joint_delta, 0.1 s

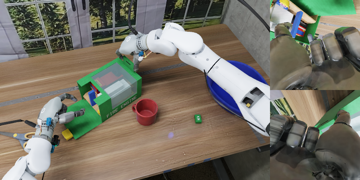R joints -8 -34 -44 -81 -53 16 42, 697 -111 156, 22 -24 -95, -91 -41 -11, 66, tips -65 -125 235, -64 -208 236, -23 -143 136, -2 -144 133, 17 -151 126. L joints 50 51 35 -106 3 11 12, 583 132 101, 27 -63 -73, 92 40 -1, 47, tips -81 135 221, -82 192 222, -45 148 126, -24 150 123, -4 157 116. Camera 39 67 852, 59 -17 -79, -28 -96 0

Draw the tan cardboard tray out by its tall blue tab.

R500500500500500500500456i500501500 L495486498525495470513503t500500500i500500500r500500500
